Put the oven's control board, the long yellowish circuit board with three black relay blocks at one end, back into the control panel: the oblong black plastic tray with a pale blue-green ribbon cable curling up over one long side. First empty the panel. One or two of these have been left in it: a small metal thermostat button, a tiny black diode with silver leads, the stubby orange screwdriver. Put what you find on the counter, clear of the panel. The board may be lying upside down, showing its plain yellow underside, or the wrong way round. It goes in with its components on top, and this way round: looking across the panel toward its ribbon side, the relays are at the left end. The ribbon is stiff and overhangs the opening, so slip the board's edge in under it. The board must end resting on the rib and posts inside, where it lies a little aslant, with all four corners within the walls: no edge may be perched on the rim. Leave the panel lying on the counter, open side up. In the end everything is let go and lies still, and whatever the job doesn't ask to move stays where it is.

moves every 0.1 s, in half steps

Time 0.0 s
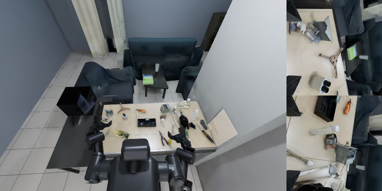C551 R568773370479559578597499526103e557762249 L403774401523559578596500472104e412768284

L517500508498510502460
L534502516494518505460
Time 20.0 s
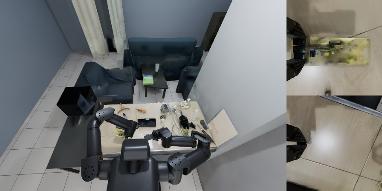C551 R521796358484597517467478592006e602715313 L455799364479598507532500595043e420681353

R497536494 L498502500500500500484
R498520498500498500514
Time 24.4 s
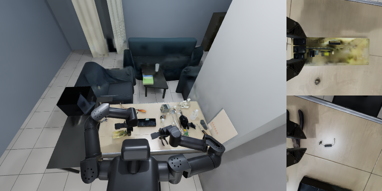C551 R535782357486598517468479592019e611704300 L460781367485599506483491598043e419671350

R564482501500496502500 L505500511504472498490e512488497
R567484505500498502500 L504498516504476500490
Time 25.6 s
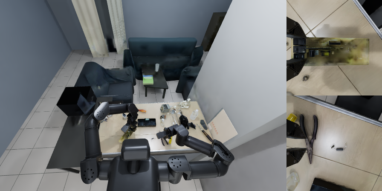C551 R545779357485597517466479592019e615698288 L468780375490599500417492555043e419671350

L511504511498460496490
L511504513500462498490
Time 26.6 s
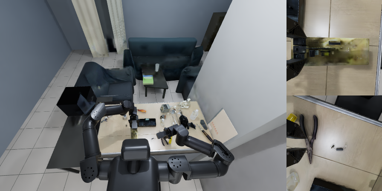C551 R545779357485597517466479592019e615698288 L475780382497600492401496487043e412677351

L513504505494462499490
L511504507496462500490
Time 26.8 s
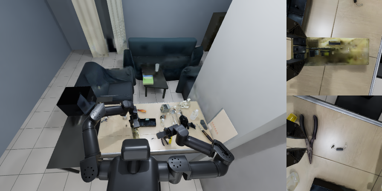C551 R545779357485597517466479592019e615698288 L476780383499599490404496473043e412678351

L511502507496462500490
L511500507496464498490
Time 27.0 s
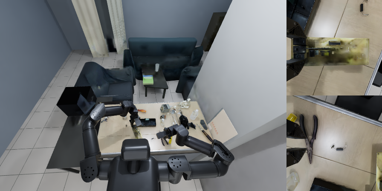C551 R545779357485597517466479592019e615698288 L477780384500599489409496459043e411678351

L511500509496464500490e494518503
L511502509494464501490e494522503
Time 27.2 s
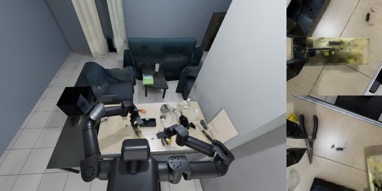C551 R545779357485597517466479592019e615698288 L478780385501599489413495450043e411679351

L514504502492464499490
L509502507494462501490
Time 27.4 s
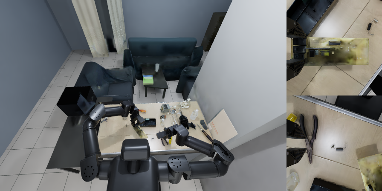C551 R545779357485597517466479592019e615698288 L479780386504599485424493436043e411681351

L511500509494462501490
L513500507494464499490
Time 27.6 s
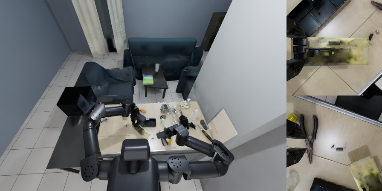C551 R545779357485597517466479592019e615698288 L480780387506599484433492426043e412681351

L513502507494464499490
L511502509494462501490e504522504
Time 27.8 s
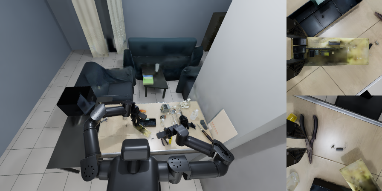C551 R545779357485597517466479592019e615698288 L481780388508598483444491417043e412682352

L513502509494462501490e507526505
L514504502492464499490
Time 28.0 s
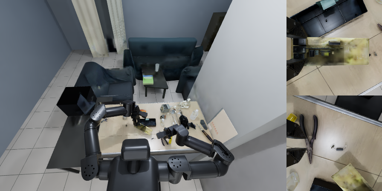C551 R545779357485597517466479592019e615698288 L482780389511598483457489411043e413684352

L511504507492464501490
L513502507492464501490
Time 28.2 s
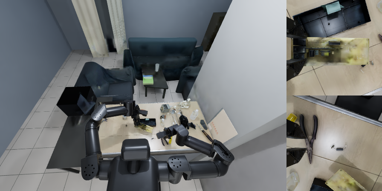C551 R545779357485597517466479592019e615698288 L483780390513597481470486406043e414685353

L510500503496480498490
L508500503496480498490
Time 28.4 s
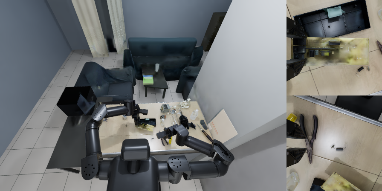C551 R545779357485597517466479592019e615698288 L484780390514597481474485404043e415686353

L507502505492470501490
L506502503494478501490e508522503
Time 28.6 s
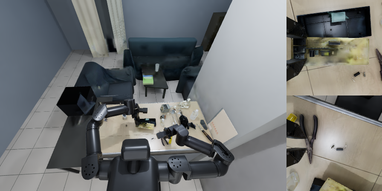C551 R545779357485597517466479592019e615698288 L484779391516597481487483402043e416687353

L508502503494478501490e506526503
L510504501492470499490
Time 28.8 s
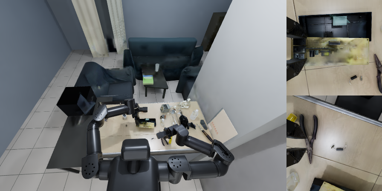C551 R545779357485597517466479592019e615698288 L485779392517597481496481402043e417689353

L510504501494478499490
L506502497496492498490
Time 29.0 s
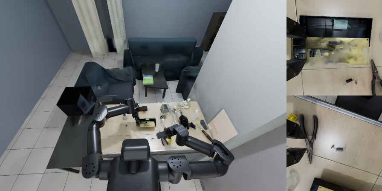C551 R545779357485597517466479592019e615698288 L485780392519596480502479402043e417690353

hold
hold
